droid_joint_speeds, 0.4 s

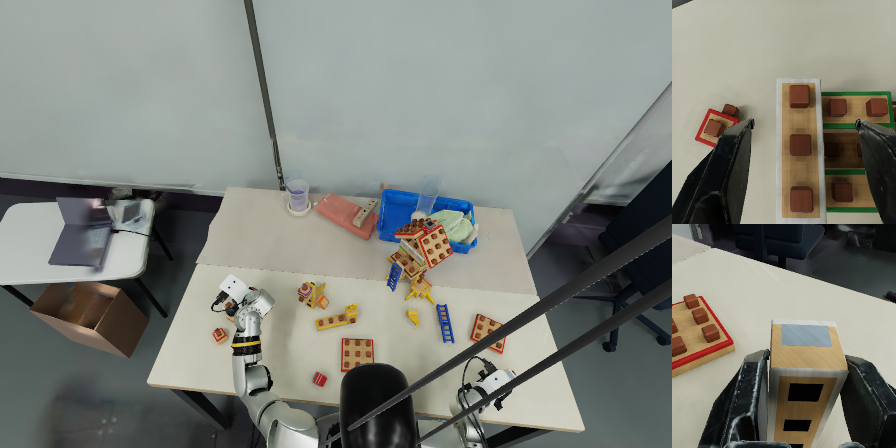R joints 26 -26 -15 -29 45 12 -56, 183 -397 83, 47 -84 -27, -87 -49 1, 32. L joints -45 42 7 19 -89 45 87, 356 354 126, 34 62 -71, 87 -50 -1, 49. Camera -103 78 1016, 66 -1 -75, 2 -100 3

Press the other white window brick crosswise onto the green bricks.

[0.02, -0.13, -0.11, -0.26, 0.21, 0.20, -0.16, 1.00, 0.05, -0.03, 0.03, -0.25, -0.14, 0.07, -0.03, 0.39]
